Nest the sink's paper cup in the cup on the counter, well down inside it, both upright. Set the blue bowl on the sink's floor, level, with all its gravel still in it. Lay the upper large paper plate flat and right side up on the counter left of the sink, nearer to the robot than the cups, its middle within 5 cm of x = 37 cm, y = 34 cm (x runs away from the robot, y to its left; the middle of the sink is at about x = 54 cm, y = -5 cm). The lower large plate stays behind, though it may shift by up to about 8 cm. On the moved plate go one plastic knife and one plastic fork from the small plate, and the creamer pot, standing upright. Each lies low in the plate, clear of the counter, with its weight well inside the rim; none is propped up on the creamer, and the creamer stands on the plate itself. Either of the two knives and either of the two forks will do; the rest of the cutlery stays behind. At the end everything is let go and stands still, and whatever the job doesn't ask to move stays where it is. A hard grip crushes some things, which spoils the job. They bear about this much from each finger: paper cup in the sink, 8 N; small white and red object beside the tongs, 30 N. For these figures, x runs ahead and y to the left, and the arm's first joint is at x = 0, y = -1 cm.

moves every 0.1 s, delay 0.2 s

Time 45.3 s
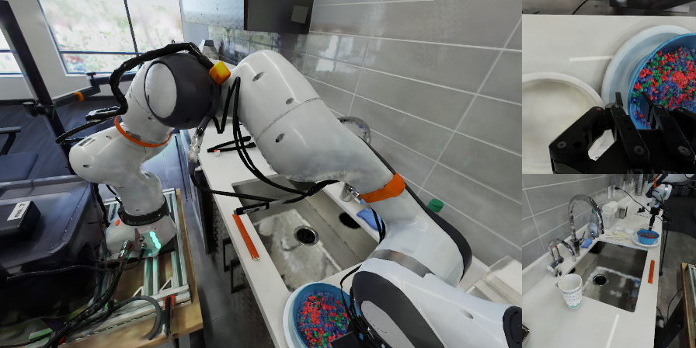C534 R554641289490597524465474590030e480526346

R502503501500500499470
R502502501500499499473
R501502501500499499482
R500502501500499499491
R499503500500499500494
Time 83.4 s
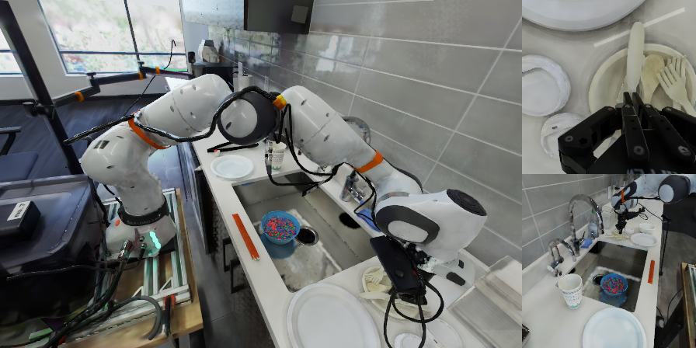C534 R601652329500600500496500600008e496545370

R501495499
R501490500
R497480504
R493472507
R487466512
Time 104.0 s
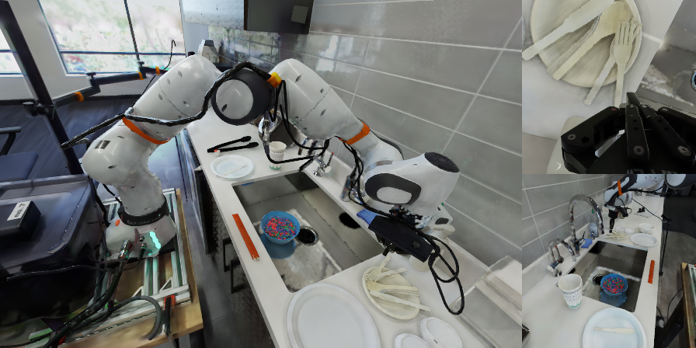C534 R605643357507600507432499573000e491533375

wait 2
R506507503500501500527
R513515505500501500527
R516522507500502499524
R517526507500502499515
R515526507500502499506
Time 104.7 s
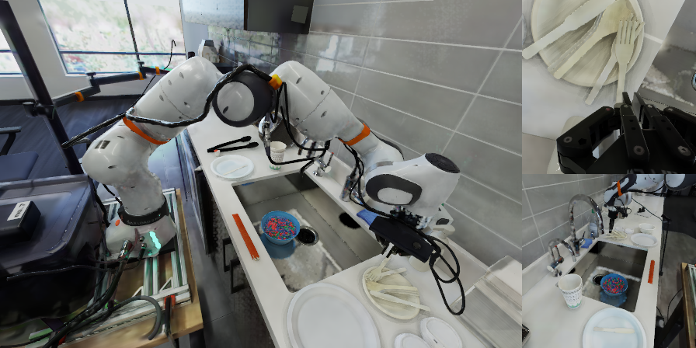C534 R606644357507600507432500573016e492535375

R513523507
R511521506
R510519505
R509513504501502498500
R508508504501502498500
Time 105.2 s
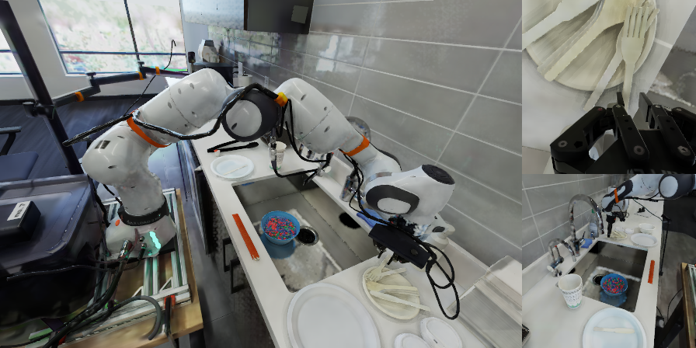C534 R608653358506600506432499573027e495542375

R508504503501502498500
R507501503502502498500
R506501503502502498500
R505501503502502498500
R504501502501502498500
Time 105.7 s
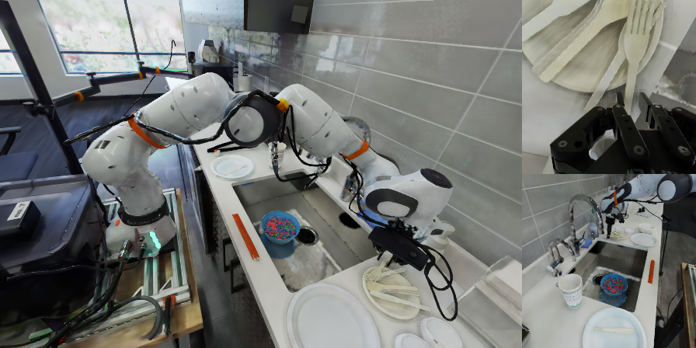C534 R609655358506600506432500573027e496545375

R504501501
R503501501
R502501501
hold
hold
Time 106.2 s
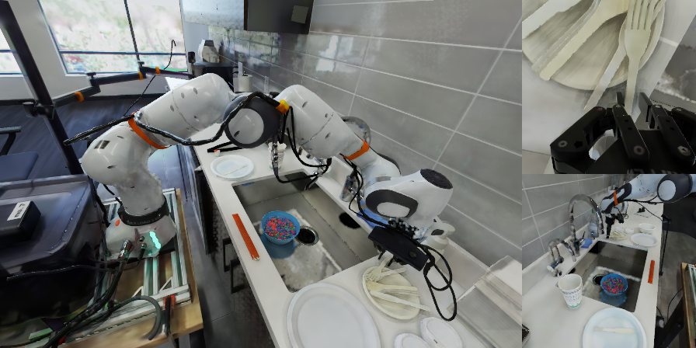C534 R610655359507600507433500574027e496545375

hold
hold
R499500500500500500473
R499500500500500500473
R499500500500500500476
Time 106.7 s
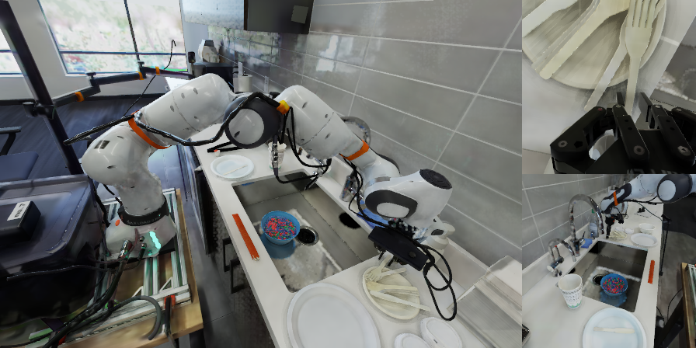C534 R611655359508599507433500574026e496546375

R499500500500500500485
R499500500500500500491
R499500500500500500491
R499500500500500500491
hold
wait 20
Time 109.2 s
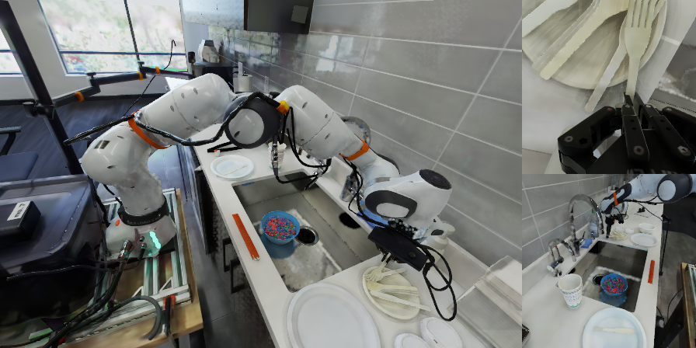C534 R611655359508599507433500574008e496545375

R498493500
R498487500
R494477500
R491469499
R486464499
R482462498
R484471498
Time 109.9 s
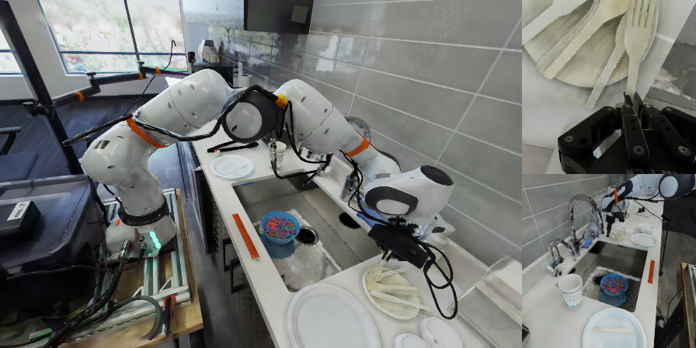C534 R610651359508599507434500575008e495542375

R488481498
R492490498
R496496498
R498498497
R500497497
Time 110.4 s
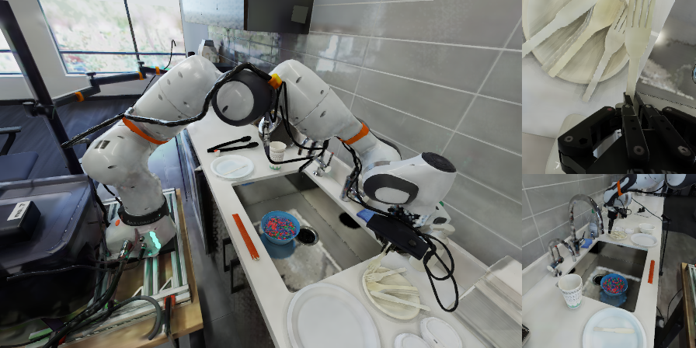C534 R606643359508599508434499575008e491533375

R501496497
R502496497
R501497498
R501499499
hold
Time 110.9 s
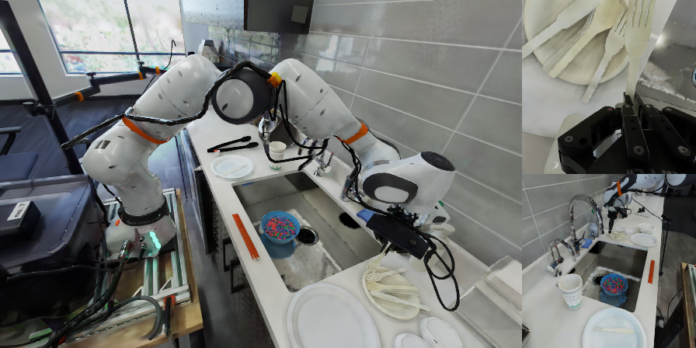C534 R605643358508599507433500574008e491533376

hold
hold
R487500510
R473500521
R453499537
R436496549
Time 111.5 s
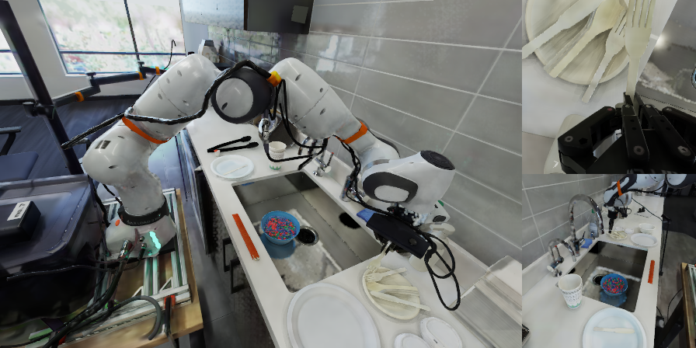C534 R604643359508600506433500574008e490531377

R423494556501501500492
R415491558
R412490558502503499492
R412490556502503499492
R413490556502503498492
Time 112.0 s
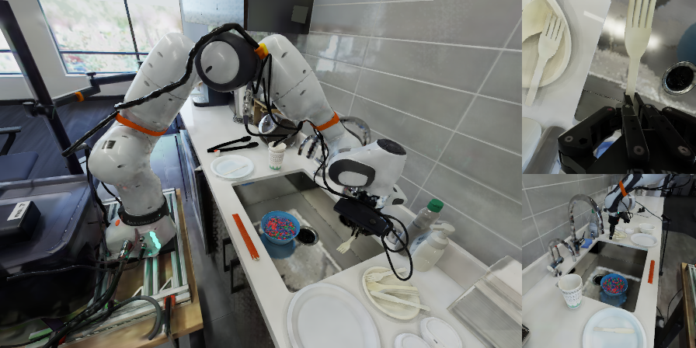C534 R585644377507600506431500572008e480517384

R415490555502503498492
R417489555502504498492
R419489554501504498492
R421488554501503498492
R423488554501503498492
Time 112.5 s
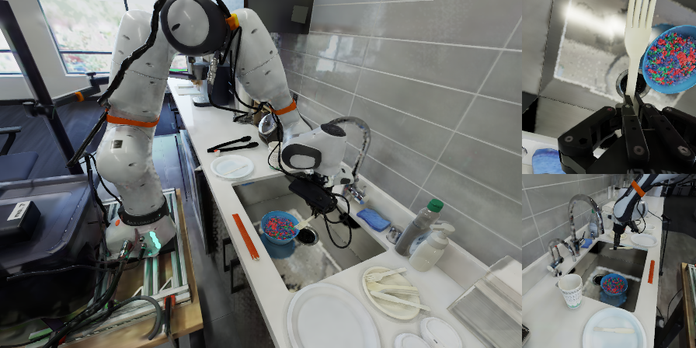C534 R555643398507599508431499572008e463502389

R425488555502503498492
R428488556502504497492
R432488558502504497492
R435489561502504497492
R440489565502504498492
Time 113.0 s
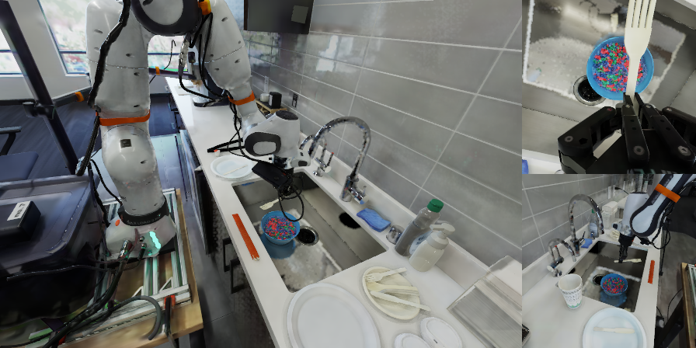C534 R526643419508599508431500572008e447494390

R445489569502504498492
R451489573502504498492
R456489576502504498492
R462490580502504498492
R467491583502504498492
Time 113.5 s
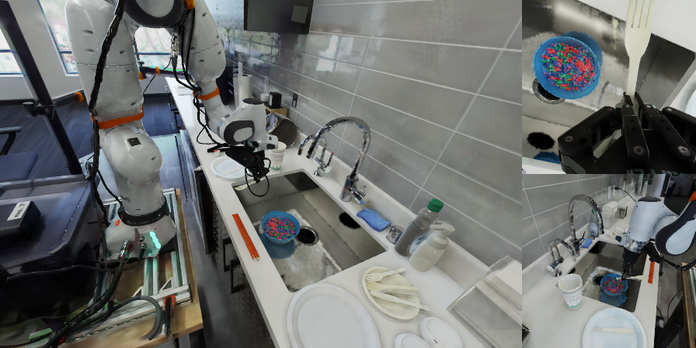C534 R499641447509599508431500572008e437491392

R472492587502504498492
R475495590501504499492
R476499591500504500492
R477501592499504501492
R484512579499505501492
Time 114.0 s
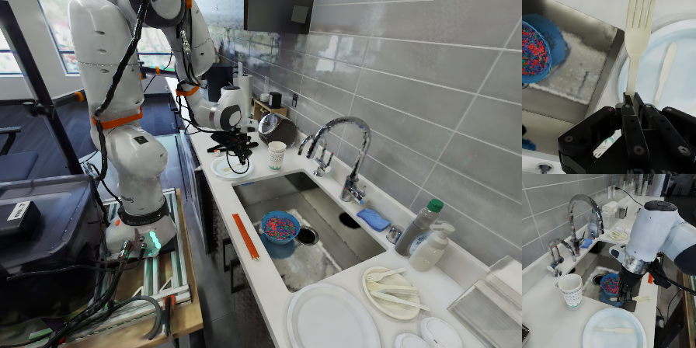C534 R485637473512599512430500572008e434492398

R489523566499505501492
R498536543498504501492
R505546526498504501492
R509541516499504501492
R511534513500504500492
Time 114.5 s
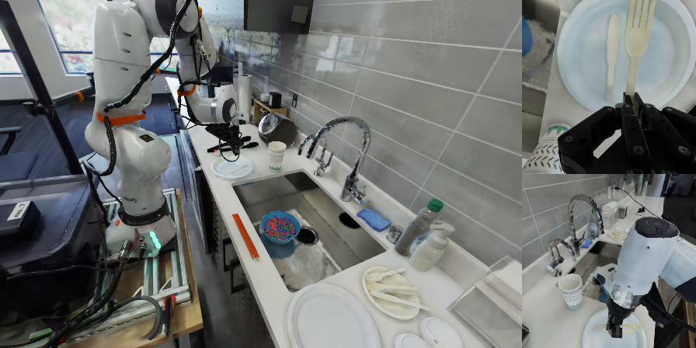C534 R476641495512599511431500572008e437497410

R510525513501504500492
R509519514501504500492
R508516514501503500492
R508516513501503499492
R508512512501503499492
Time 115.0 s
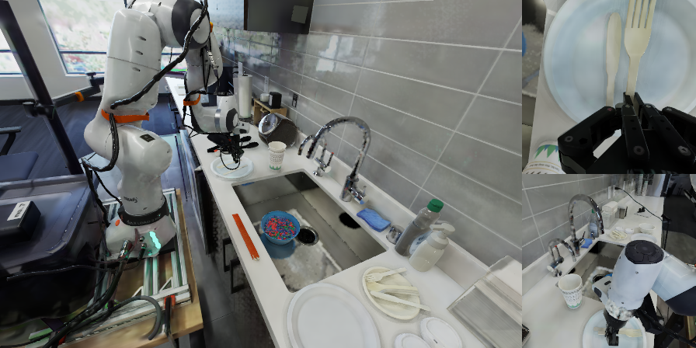C534 R476651495511599510431500572008e442503418

R508509512501504499492
R507506512501504500492
R508504512502504500492
R508504511501503500492
R507504511501503500492
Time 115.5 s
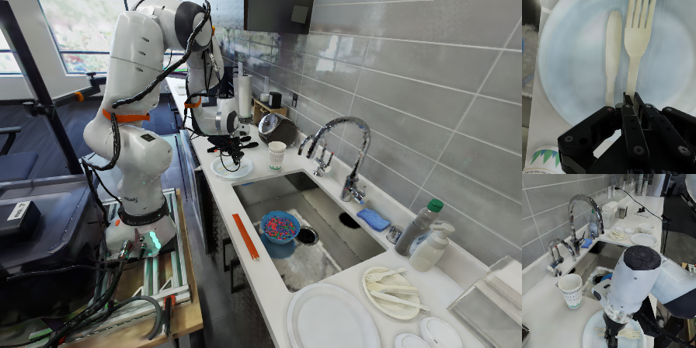C534 R476654496511599510431501572008e442504420

R507504509501503500492
R505504506
R503503503
hold
hold
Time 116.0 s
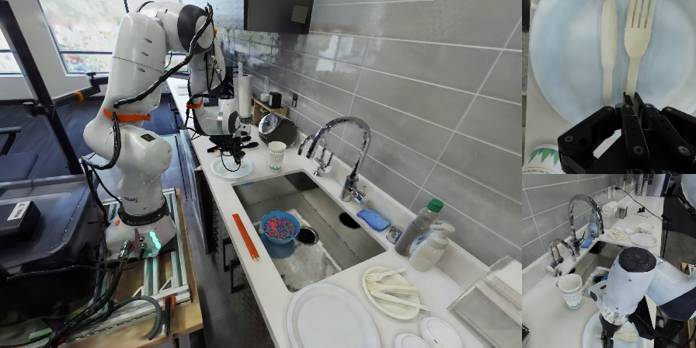C534 R478655499512599510433500574008e443506421

hold
R499498499
R499498499
R499498499
R499498499
R499498499
R499498498
R499498498
R499498498
R499498498
R499498498
R499498498
R499498498
R499499498
hold
R500500499500500500514
R500500500500500500511
